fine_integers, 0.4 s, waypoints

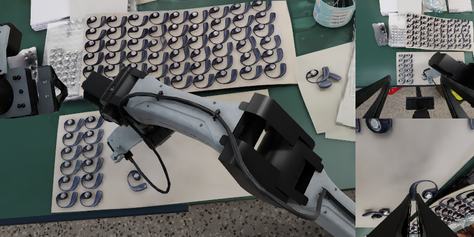R 292 147 54, 17 1 -99, 81 57 15, 13. L 271 292 311, 47 -2 -88, -1 -100 2, 98. Camera 7 -22 732, 41 16 -90, -4 -98 -20
29224,14654,5430,13859,26499,1317,1350,27052,29157,31073,30317,-35,7508,9820

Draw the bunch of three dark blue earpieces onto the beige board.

26926,17689,3072,16935,27233,1371,980,27033,29156,31085,30316,-40,7510,9820
